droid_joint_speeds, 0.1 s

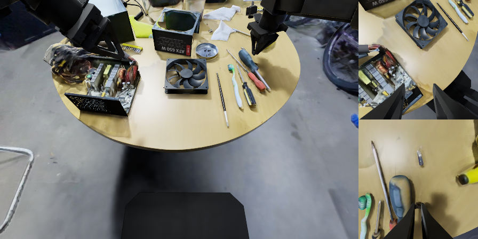R joints -86 27 109 -54 -102 -6 72, 705 -242 40, -1 0 -100, 34 -94 0, 9. L joints 77 -56 -73 114 97 13 -69, 522 169 178, 17 -45 -88, -68 -69 23, 39. Torso joints 120. Base. Camera 219 25 407, 50 0 -87, 0 -100 0

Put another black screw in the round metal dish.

[0.00, -0.01, -0.12, -0.06, -0.13, -0.25, -0.13, 1.00, 0.00, 0.00, 0.00, 0.00, 0.00, 0.00, 0.00, 0.60, 0.000, 0.000, 0.000, 0.00]
